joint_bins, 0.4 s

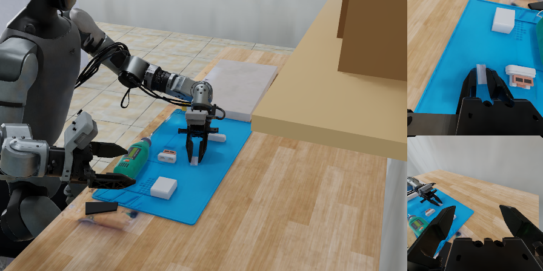R joints -9 -21 -57 -35 5 54 80, 242 -271 185, 87 40 -28, 40 -92 -6, 82. L joints -57 22 -22 47 8 2 -75, 322 26 14, -2 -74 -67, -100 1 2, 17. Camera 460 -918 648, -10 85 -51, 99 12 0

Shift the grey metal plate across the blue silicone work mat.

128 128 128 128 128 128 128 255 126 127 127 133 129 124 127 96
